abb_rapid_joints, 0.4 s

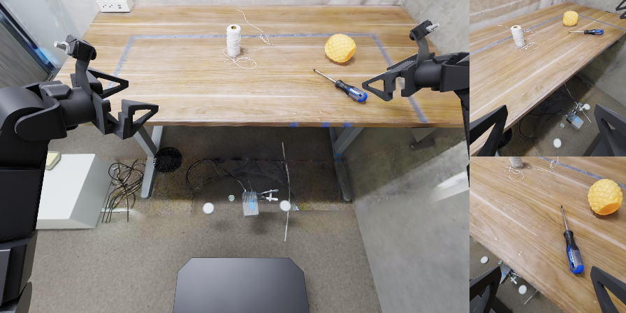R joints -30 34 1 -69 -43 44 55, 668 -349 149, 65 44 -62, 56 -83 0, 99. L joints 8 -32 4 112 53 -29 -59, 530 222 216, 67 -60 -44, -67 -74 -1, 99. Torso joints 13. Base. Camera 218 25 517, 50 0 -87, 0 -100 0
T_ROB_R: MoveAbsJ [-30.4,34.3,0.6,-69.0,-42.5,44.4,55.5], vmax, fine, tool0;
T_ROB_R: g_MoveTo 99.1;
T_ROB_L: MoveAbsJ [8.0,-31.9,4.4,111.7,52.6,-29.0,-58.8], vmax, fine, tool0;
T_ROB_L: g_MoveTo 99.5;
Set_torso [12.6];
Set_base [0.0,0.0,0.0];

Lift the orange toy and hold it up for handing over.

Set_base [18.7,-5.7,0.0];
